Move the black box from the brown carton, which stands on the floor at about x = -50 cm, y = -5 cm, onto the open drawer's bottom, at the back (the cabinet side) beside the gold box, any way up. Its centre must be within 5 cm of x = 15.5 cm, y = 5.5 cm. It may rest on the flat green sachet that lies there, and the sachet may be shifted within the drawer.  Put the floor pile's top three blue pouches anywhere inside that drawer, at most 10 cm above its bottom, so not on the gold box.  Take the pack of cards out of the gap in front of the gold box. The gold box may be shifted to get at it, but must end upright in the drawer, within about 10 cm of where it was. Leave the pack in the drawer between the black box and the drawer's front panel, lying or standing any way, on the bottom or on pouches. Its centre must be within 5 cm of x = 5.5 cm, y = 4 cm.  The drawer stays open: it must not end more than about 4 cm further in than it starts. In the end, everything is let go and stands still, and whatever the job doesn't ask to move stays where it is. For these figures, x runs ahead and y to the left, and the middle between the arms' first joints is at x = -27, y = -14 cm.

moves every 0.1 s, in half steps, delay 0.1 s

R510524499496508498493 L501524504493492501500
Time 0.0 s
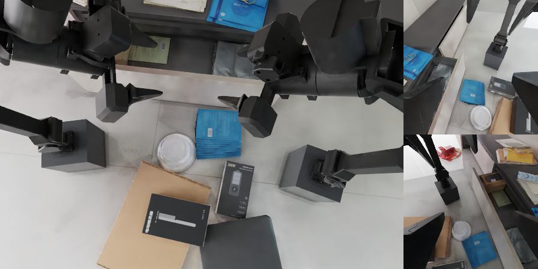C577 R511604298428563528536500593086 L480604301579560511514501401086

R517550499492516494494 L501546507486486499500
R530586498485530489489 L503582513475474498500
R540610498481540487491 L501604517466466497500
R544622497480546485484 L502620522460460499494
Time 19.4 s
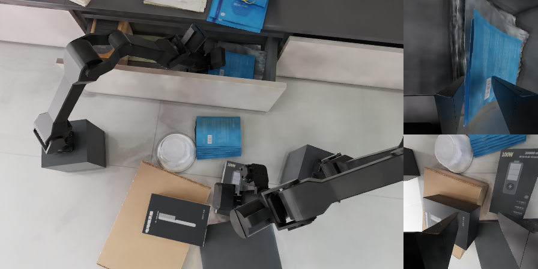C577 R520684248458590510590543494049 L510719362565574517576435493034

L440466503506496510500
L436442501511494517500
L430430501515492521500
L418420501514490517500
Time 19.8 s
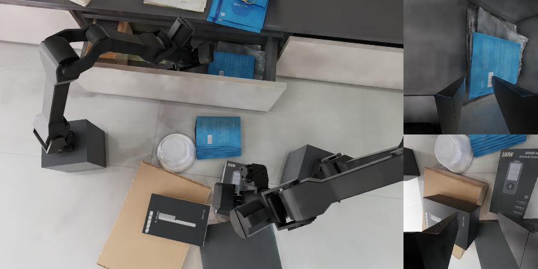C577 R520684248458590510590543494049 L498708363556579525582444492034

L411420499511492509500
L401424500509494505496
L398428499511494504500
L387444508512494508500
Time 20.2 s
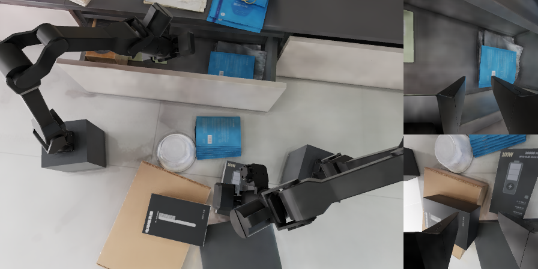C577 R520684248458590510590543494049 L479692363551579533585448491027

L381458516515494511500
L376480526516494516500
L377492530517494520500
L376500533515494521500
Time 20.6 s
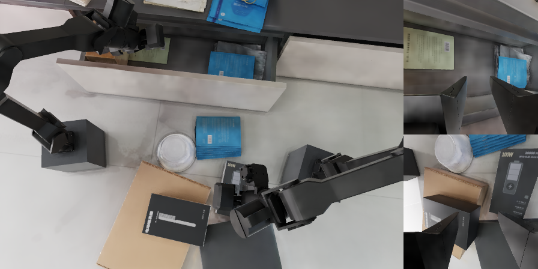C577 R520684248458590510590543494049 L454686367542580543590458490029

L375498531516494523500
L374500533516494523500
L375500534516496523500
L377508540517494517500
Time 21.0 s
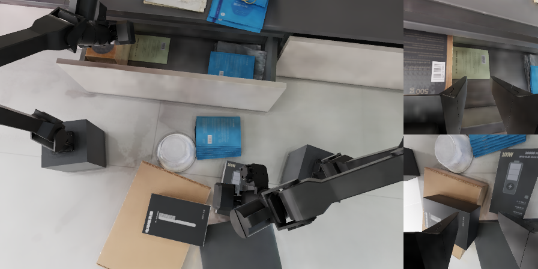C577 R520684248458590510590543494049 L429686374527580553596474490029

L379516546522494513500
L400522549524494506500
L416528549523496502500
L454532536513498500500
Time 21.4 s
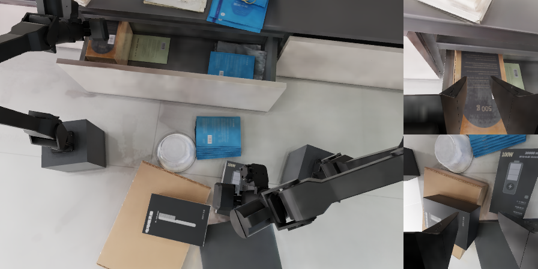C577 R520684248458590510590543494049 L408689383521572566598480490029

L480532522
L498518510
L497506503
hold
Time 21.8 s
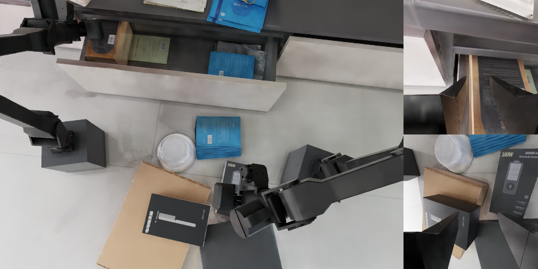C577 R520684248458590511590543494049 L405693386521571567598480490029

hold
L498516504
L498532507500498500500
L497534500
L498526494
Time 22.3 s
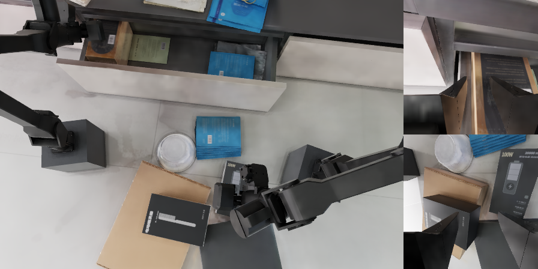C577 R520684248458590511590543494049 L405698387521571568598480491029

L515514493
L530508493
L555506491
L571506488
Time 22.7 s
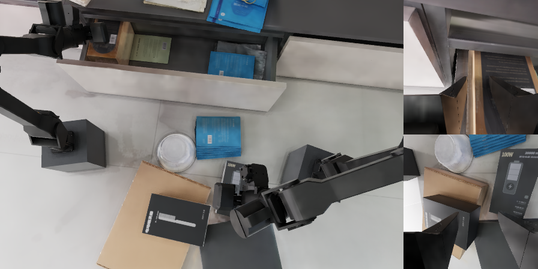C577 R520684248458590511590543494049 L410698387519569569598481492029

L578506487
L578506487499502498500
L577506486
L577506486
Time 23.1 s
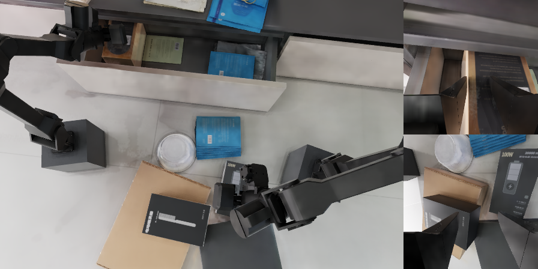C577 R520684248458590511590543494049 L425698385520569570598481491029

L574508485
L571506488
L555506488497502500500
L540504492
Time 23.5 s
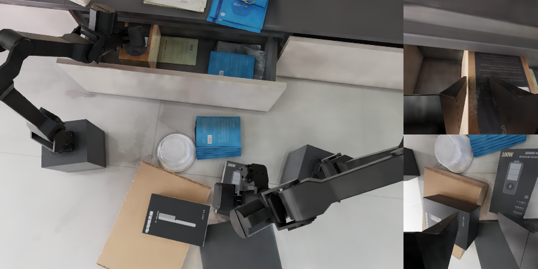C577 R520684248458590511590543494049 L439698383520569570598480491030

L520508493
L507506496
L502506496
L502506496
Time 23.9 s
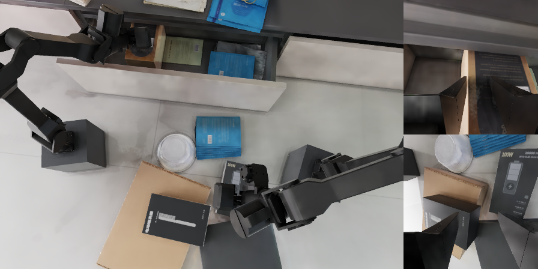C577 R520684248458590511590543494049 L441698383521569569598480491030

L502506496
L500504497
L500506497
L502506496
L492484491497502503500
L481464487
L460460476484504508516
L440466472473506517516
L413478458455508527529
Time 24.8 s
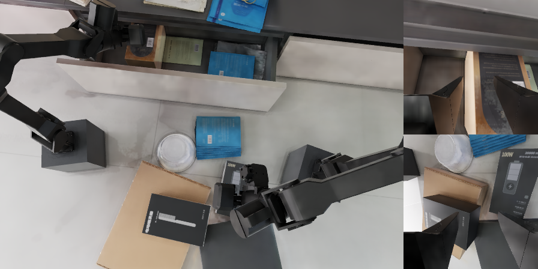C577 R521684248458590510590543494049 L434692378518578560598485490048

L394484451446508529520
L381498448445502522521
L377512449449498517508
L379522452453494513512
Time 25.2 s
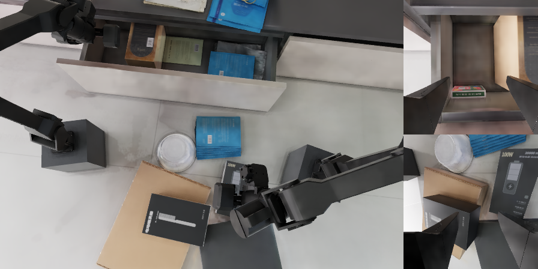C577 R521684248458590510590543494049 L411691368505596527600497492079

L382524455455492512505
L412532467465494508506
L440536478475496505500
L471542490488498502500
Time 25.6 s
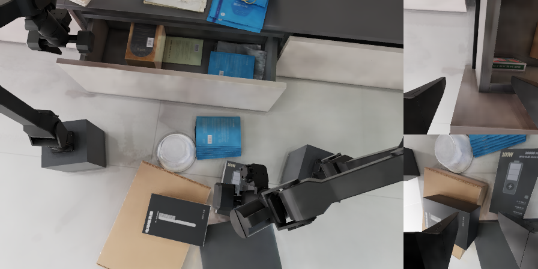C577 R520684248458590510590543494049 L393697361499600503600501495084

L487546497
L500530500
L501510502
hold
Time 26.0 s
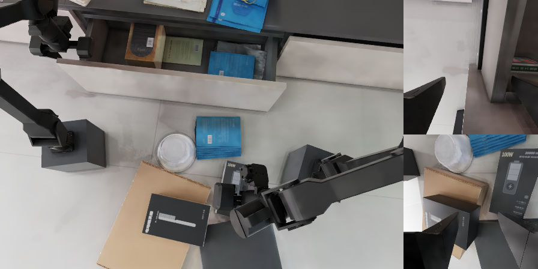C577 R520684248458590510590543494049 L392703360499600501600501496084

hold
hold
hold
L499518496496498501500
L498534491488498502500
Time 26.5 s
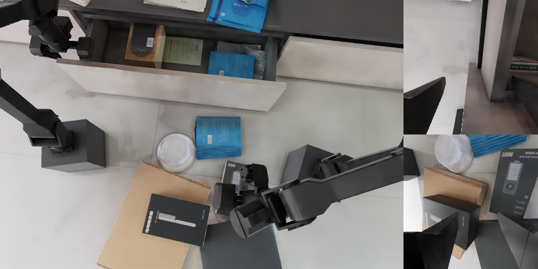C577 R520684248458590510590543494049 L392703360499600500600501496084

L498536486488496502500
L500500500500500500500
L500500500
L500506500
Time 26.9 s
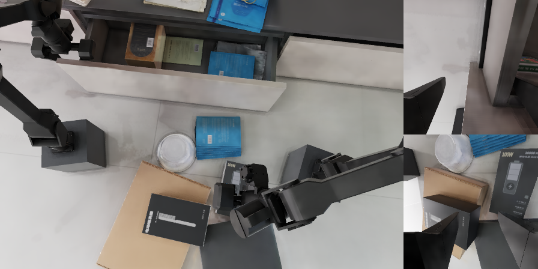C577 R520684248458590510590543494049 L391705360498600498600502497084

L500502497
L499500496
L500500497
L499498498
hold
L499496496493498501500
L501494494488496502500
